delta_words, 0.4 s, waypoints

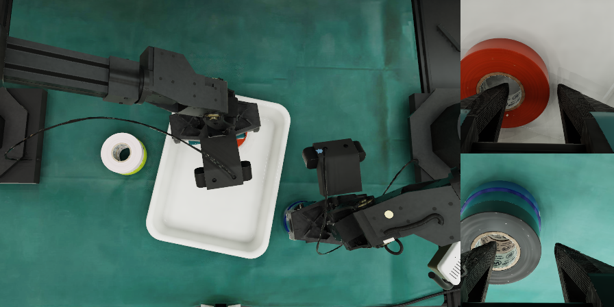R 185 616 -17, 0 100 0, 99 0 14, 45. L -7 652 147, 1 100 -1, -99 1 -15, 38. Camera 676, 3 99 16, 100 -3 0

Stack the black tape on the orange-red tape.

R right 1 down 1 tipaway 0 close 36 L up 2 tipaway 0 open 1
